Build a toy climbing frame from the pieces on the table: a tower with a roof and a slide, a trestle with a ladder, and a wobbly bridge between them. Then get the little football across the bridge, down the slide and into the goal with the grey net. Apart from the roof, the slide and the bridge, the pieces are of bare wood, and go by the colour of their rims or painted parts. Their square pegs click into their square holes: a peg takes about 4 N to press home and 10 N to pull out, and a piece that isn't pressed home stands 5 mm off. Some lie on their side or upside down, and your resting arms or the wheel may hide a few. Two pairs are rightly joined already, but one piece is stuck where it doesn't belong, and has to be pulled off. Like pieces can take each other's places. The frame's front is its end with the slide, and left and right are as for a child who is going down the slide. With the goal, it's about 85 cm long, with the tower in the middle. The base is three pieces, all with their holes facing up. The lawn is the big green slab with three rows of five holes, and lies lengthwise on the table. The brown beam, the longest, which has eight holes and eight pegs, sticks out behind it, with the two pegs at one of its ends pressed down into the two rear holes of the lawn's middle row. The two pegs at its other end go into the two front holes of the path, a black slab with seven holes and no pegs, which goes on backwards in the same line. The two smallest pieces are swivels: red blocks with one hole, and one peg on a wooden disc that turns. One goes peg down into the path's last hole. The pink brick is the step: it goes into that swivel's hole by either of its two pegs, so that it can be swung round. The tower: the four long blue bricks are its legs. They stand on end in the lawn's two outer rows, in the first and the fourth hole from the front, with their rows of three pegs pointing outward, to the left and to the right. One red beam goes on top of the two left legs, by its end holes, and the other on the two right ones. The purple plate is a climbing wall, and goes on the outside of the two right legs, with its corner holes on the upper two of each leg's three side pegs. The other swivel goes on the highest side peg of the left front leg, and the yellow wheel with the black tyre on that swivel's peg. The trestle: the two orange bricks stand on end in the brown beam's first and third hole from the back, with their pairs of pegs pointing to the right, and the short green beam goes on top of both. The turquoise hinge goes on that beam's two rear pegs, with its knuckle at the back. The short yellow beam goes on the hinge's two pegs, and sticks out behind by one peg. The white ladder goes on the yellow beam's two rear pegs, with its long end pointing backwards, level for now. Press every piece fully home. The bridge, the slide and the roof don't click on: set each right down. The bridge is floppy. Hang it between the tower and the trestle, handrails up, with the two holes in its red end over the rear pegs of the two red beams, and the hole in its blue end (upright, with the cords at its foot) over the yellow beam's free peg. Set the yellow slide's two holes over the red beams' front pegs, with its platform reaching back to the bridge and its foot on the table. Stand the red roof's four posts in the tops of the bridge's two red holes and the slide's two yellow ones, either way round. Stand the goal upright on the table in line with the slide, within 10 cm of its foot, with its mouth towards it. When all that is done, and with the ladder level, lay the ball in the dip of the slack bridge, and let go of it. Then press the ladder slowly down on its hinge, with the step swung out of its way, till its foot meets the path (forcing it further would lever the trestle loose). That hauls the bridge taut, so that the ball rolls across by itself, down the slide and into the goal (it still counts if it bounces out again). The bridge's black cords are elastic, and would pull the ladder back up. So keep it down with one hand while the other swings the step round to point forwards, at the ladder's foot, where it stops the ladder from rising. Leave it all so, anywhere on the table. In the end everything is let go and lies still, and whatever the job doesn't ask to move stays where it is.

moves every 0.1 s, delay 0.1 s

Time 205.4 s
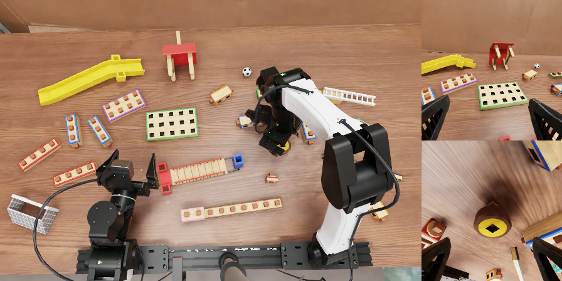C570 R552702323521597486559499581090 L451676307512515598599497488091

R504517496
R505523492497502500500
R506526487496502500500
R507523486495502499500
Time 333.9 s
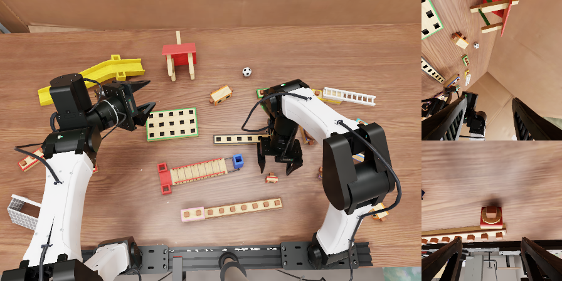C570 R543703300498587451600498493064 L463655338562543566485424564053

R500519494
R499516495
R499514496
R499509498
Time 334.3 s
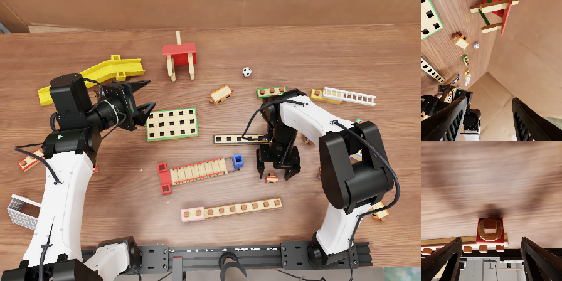C570 R543709297497587450600499492064 L463655338562543566485424564053

R499506499
R499503501
R499501502
R499501502
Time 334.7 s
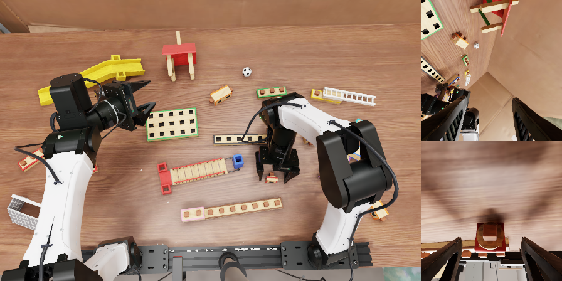C570 R543711297497587450600499492064 L463655338562543566485424564053

R499501502
R499501502
hold
R500500501500500500460
R500500501500500500460
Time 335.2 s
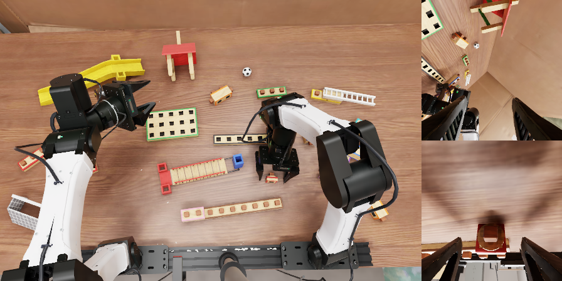C570 R543711297497587451600499492043 L463655338562543566485424564053

R500500501500500500460
R500500501500500500470
R500499501500500500470
R500499501500500500470
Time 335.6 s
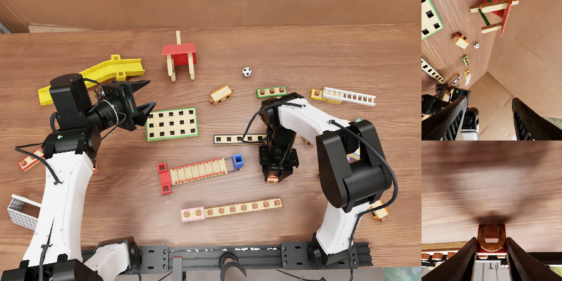C570 R543711297497587450600499492031 L463655338562543566485424564053

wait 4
R500497501501500501490
R500495502502500501490
R501485504503500501490
R502476506503501501490
R494464508508497506490
R486456510513493510490
R472455507522485520490
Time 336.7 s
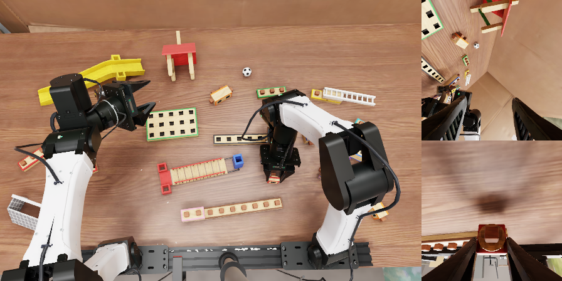C570 R543705296497586449600499493031 L463655338562543566485424564053

R459459503529477528490
R452466495533470534490
R451473485533466535490
R452479480532464534490
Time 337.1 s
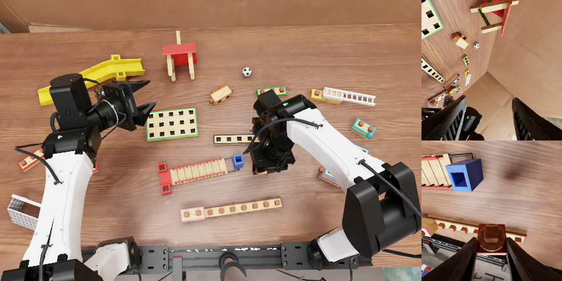C570 R530694298480595478595525520031 L463655338562543566485424564053

R453481477532462533490
R456483474533461532490
R457484472533461531490
R460487469534461530490
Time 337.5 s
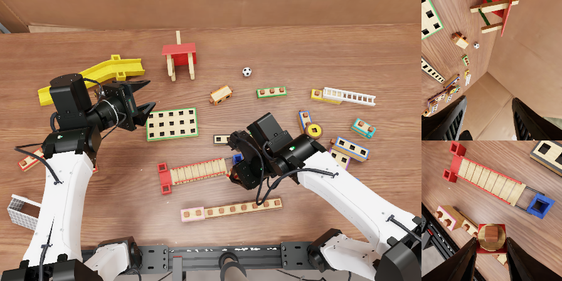C570 R512689293445584503561538570031 L463655338562543566485424564053

R462489467534462529490
R468493464533464527490
R472495463532466526490
R477499464528470523490
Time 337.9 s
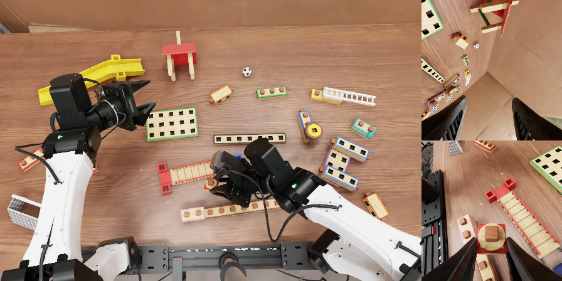C570 R498687286419558506519517597031 L463655338562543566485424564053

R481502464525473521490
R487508468519479516490
R493517471513483511490
R499521478506488505490
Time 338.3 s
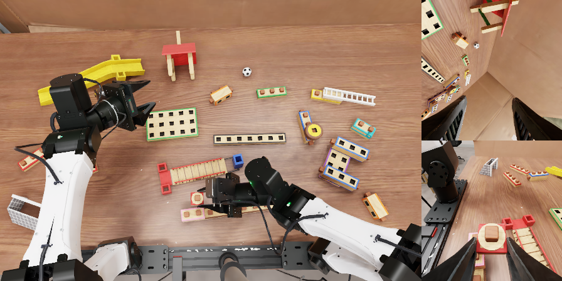C570 R491687278407537497494493600031 L463655338562543566485424564053

R502523484501492499490
R504518489499495498490
R503512492499497498490
R503507494
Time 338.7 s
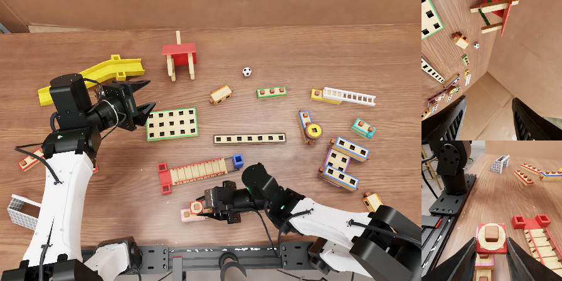C570 R491694275408539492489495599031 L463655338562543566485424564053

R503503495
R502501495
R502501496
R502501496
R503500496
R502500496
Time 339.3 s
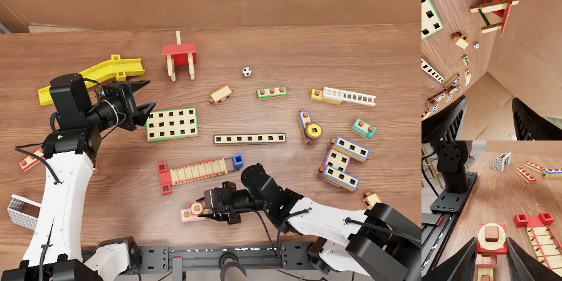C570 R491695275408539491488495599031 L463655338562543566485424564053

R501499497
R500497499
R500497500
R500497500
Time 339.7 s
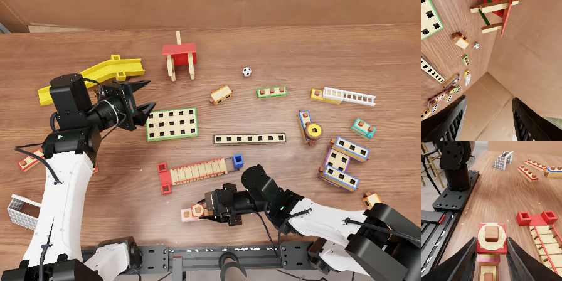C570 R492696274409540490487495599031 L463655338562543566485424564053

R500497501
R500497501
hold
hold
hold
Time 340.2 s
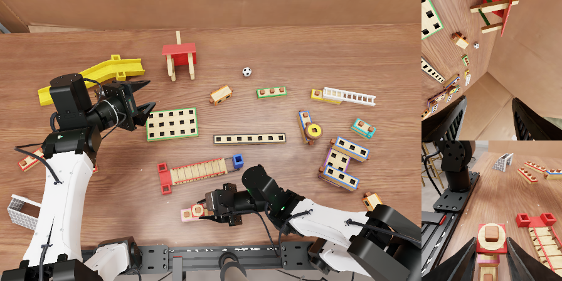C570 R492695274408539490487494599031 L463655338562543566485424564053

hold
R500502501
R501504500500500498490
R501508500499500496490
R501511500498500494490
R499511502498501494490
R498510503499501493490
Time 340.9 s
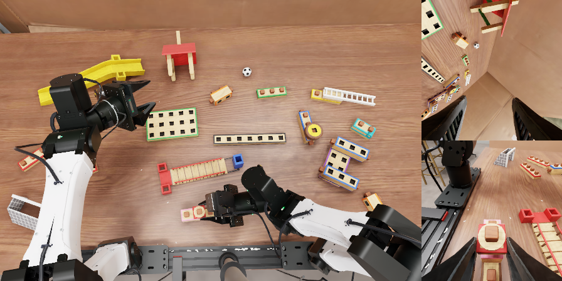C570 R493697272410543489486497599031 L463655338562543566485424564053

R496508504500501494490
R494505507501501496490
R493502508502501498490
R494502507
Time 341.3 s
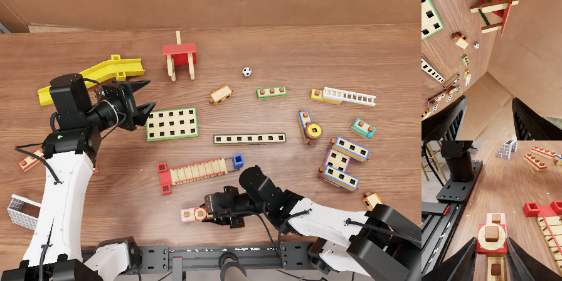C570 R493700272412546488486500599031 L463655338562543566485424564053

R495501507
R495501507
R495501506
R496500505
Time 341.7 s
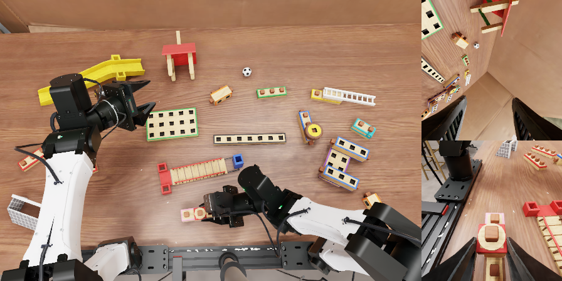C570 R493700272412547488486499599031 L463655338562543566485424564053

R497500503
R499500502
hold
hold
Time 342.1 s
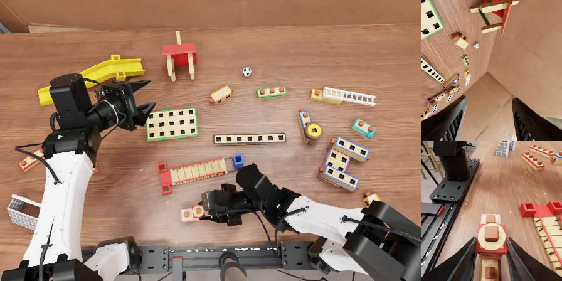C570 R492700274413548489487498599031 L463655338562543566485424564053

hold
R499500500
hold
R499499500499501500490
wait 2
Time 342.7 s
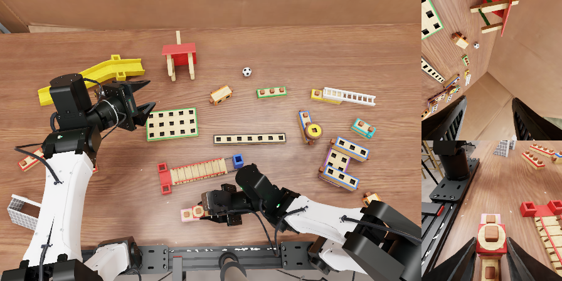C570 R492700273413548489487498599031 L463655338562543566485424564053

hold
hold
hold
hold
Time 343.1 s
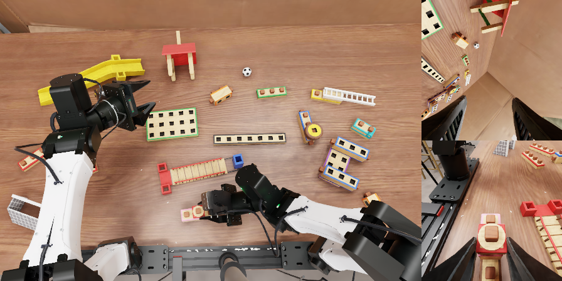C570 R492700273413548489487499599031 L463655338562543566485424564053

R500500500
R500501500
R501504499499500499490
R502507498
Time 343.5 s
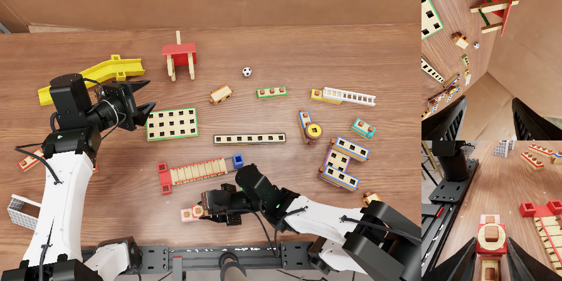C570 R492700274413548490488499599031 L463655338562543566485424564053

R502508498498500498490
R502508498498500497490
R502507498
R501505499
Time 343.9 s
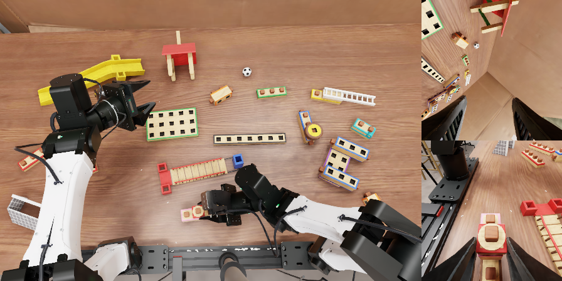C570 R492701273413548489488500599031 L463655338562543566485424564053

R502505499
R502505499
R502505499
R502505499
R502505499
R502505499
R502505499
R502505499
R502505499
R501501500500500500490
R500497501501500501490
R501496502501501502490
R501496502
R502496502501501503490
R502495502502501503490
R502496501501501503490
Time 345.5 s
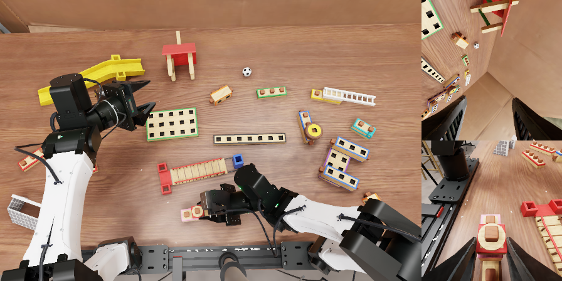C570 R491700274413548489487500599031 L463655338562543566485424564053

R503497500
R503498500
R503498500
R502497500
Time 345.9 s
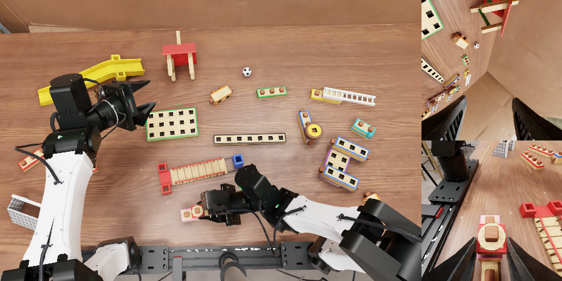C570 R491700274413547489488499599031 L463655338562543566485424564053

R501497500
R501496500
R500496500
R500496500
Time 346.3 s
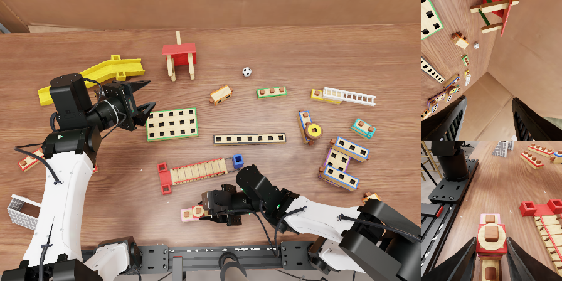C570 R492700274412547490488499599031 L463655338562543566485424564053

R500497499
R499498499
hold
hold
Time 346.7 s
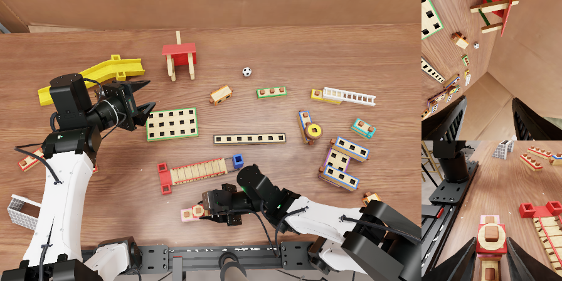C570 R492699274412546490488499599031 L463655338562543566485424564053

hold
R500501500
R500502500
R501504500499500499490
R502507499498500498490
R502509499497501497490
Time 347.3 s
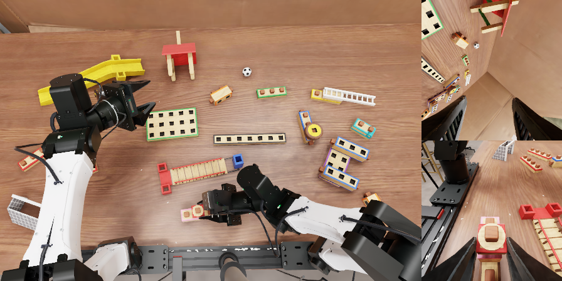C570 R492699274411545490488499599031 L463655338562543566485424564053

R502511498497501496490
R502512498497501496490
R503512499498500496490
R503511500498501497490
R502509499498500497490
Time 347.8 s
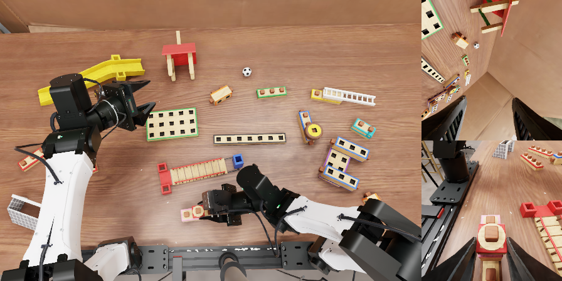C570 R492700273412546489488500599031 L463655338562543566485424564053

R502508499
R502507499
R502507499
R501505500
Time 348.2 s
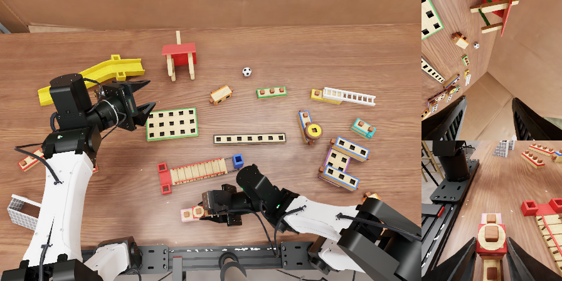C570 R492701273412547488488501599031 L463655338562543566485424564053

R501505500
R500502501
hold
hold
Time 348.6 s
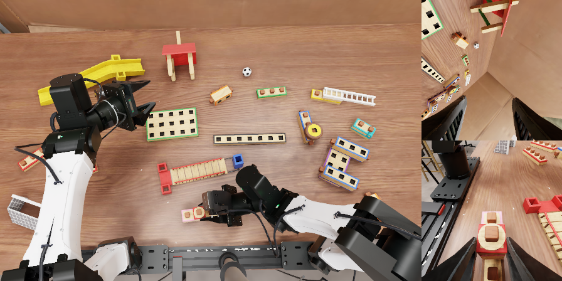C570 R492702273413548488488503599031 L463655338562543566485424564053

R501506501500501499490
R503511502500502498490
R509520500499504493490
R516527499497506489490
R522535496497507486490
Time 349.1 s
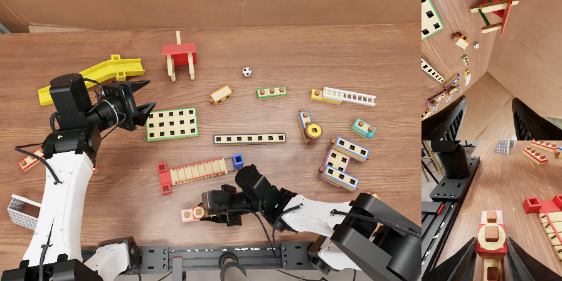C570 R492703273413548488488503599031 L463655338562543566485424564053

R528542494497508483490
R534550492496509479490
R539556492496510476490
R544561490496510474490
R549566489496511472490
R548562488495511473490
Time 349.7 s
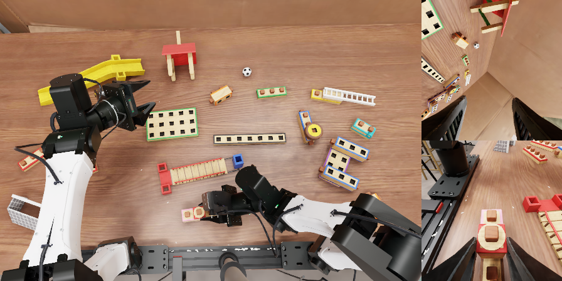C570 R492703273413548488487501599031 L463655338562543566485424564053

R548562488494511473490
R547562489494511473490
R547561488494511473490
R532543492497508482490
R517524497499505491490
R507511499501503497490
R499500500502500502490
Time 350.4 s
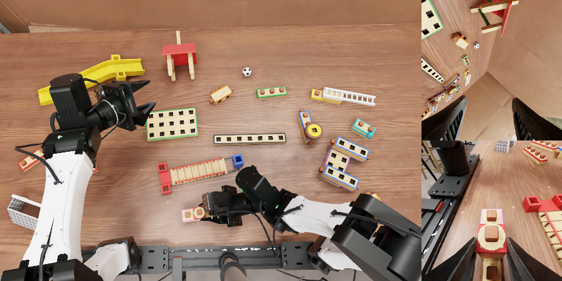C570 R493703273413548489487500599031 L463655338562543566485424564053

R500500498500500501490
R499496497500499502490
R500497498
R500497498
R500497498
R499497497
R499497497
R500497498
R500497498
R500497498
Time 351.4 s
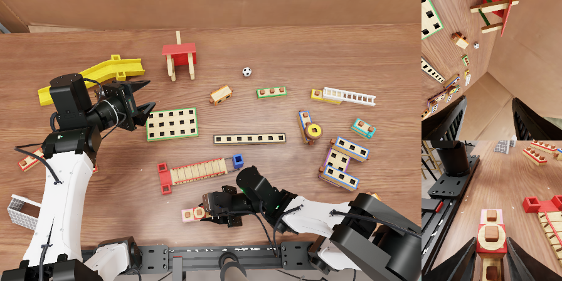C570 R492703273413547489487500599031 L463655338562543566485424564053

R500498498
R500498499
R500498499
R500498499
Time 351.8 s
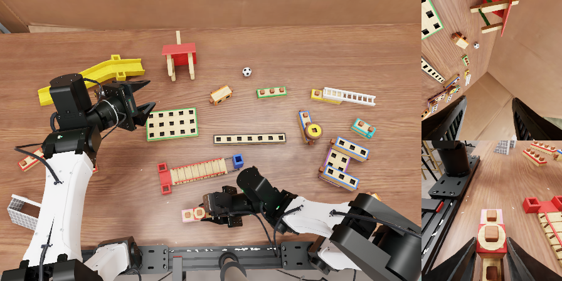C570 R493703273412547489487499599031 L463655338562543566485424564053

R500498500
R500498500
hold
hold
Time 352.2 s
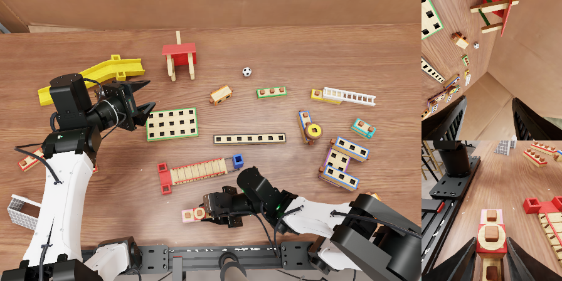C570 R493703273412547489487499599031 L463655338562543566485424564053

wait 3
R500501500
R500502500
R499503500
R499503500
R500503500
R500504500
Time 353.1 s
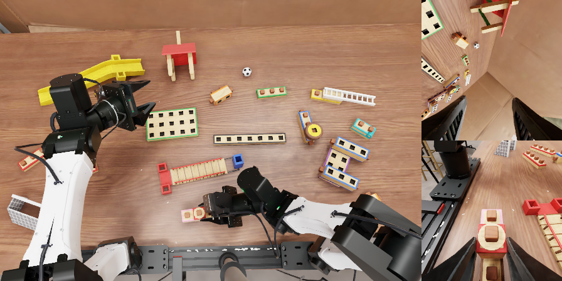C570 R492702273412546489487499599031 L463655338562543566485424564053

R500504500
R500504500
R501504500
R501503500
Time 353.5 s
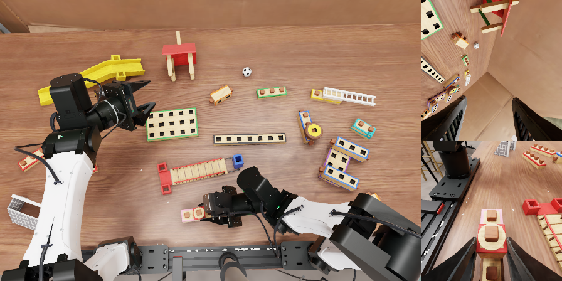C570 R492703273412546489487499599031 L463655338562543566485424564053

R500502500500500499523
R500502500500500499523
R500501500500500500519
hold
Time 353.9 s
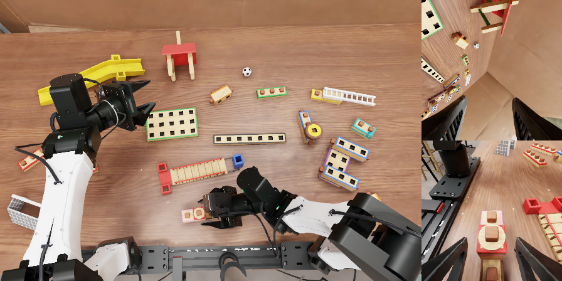C570 R492703273412546489487499599052 L463655338562543566485424564053

hold
hold
R500498501 L504500494502504505500
R500495501501500501500 L508500488505508509500
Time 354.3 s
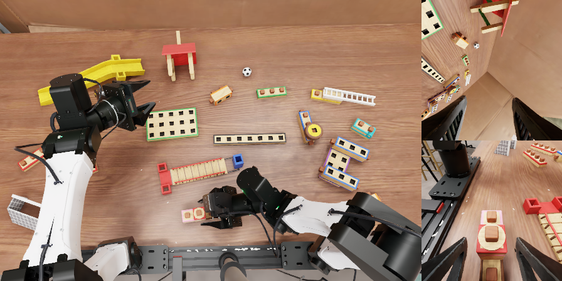C570 R492703273412546489487499599053 L463655338562544565486425564053

R505487503 L513502477512517519500
R510479505502501502500 L516502467520524527500
R519472508504501500500 L519505461527532534500
R527473509505500497500 L519512458530537538500
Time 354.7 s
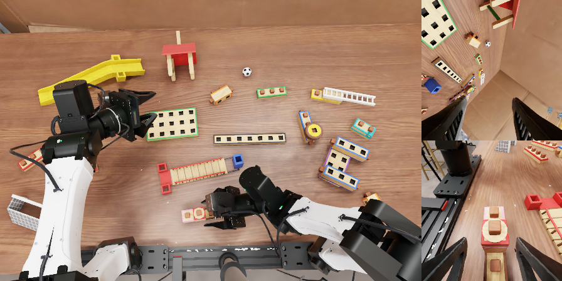C570 R496702272414549488488503599053 L466657330564550558508420560053

R532479513508499493500 L517521457531541539500
R532481517513497492500 L515524457533543538500
R531488517514495491500 L514525457534545537500
R530493516514494491500 L513526457534547536500
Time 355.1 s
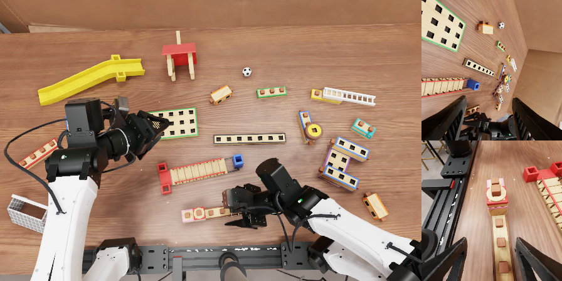C570 R510701272423563487492510599053 L471663316565560546554420526053

R517499514513494494500 L512527457534549534500
R505504512513494497500 L510529457533550532500
R498506510510496498500 L508530457532551530500
R496508508506498498500 L507531456531552528500
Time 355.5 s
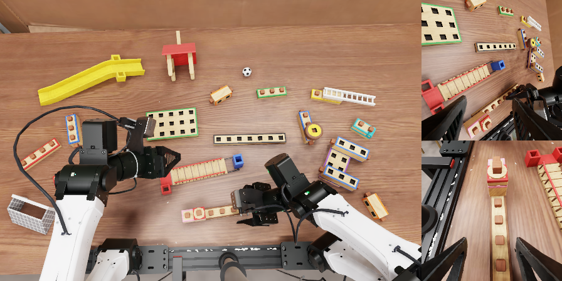C570 R516703274428569488488504599053 L476671301564569533577442473053

R498505505504499498500 L506534456530553527500
R499503502502499498500 L505536455529554525500
R500501501 L503539455526553523500
L502540455523552521500
